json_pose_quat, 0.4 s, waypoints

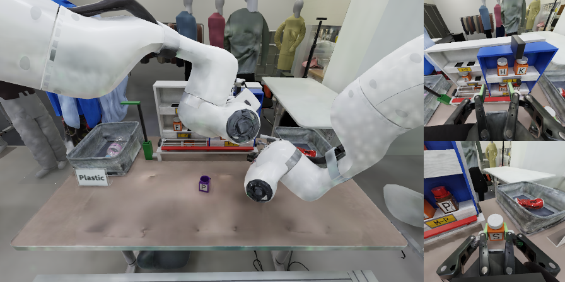R 558 -237 77, 87 -35 -35, -38 -93 0, 39. L 574 -45 267, 93 4 -35, 4 -100 0, 59. Camera -58 15 561, 83 -3 -55, -2 -100 2
{"right": {"position": [0.558, -0.237, 0.077], "rotation": [0.109, 0.806, -0.158, 0.560], "gripper": 0.039}, "left": {"position": [0.574, -0.045, 0.267], "rotation": [0.013, -0.823, -0.016, -0.568], "gripper": 0.059}}

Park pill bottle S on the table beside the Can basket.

{"right": {"position": [0.556, -0.261, 0.057], "rotation": [0.118, 0.802, -0.167, 0.561], "gripper": 0.000}, "left": {"position": [0.596, -0.066, 0.260], "rotation": [0.002, -0.821, -0.010, -0.570], "gripper": 0.058}}
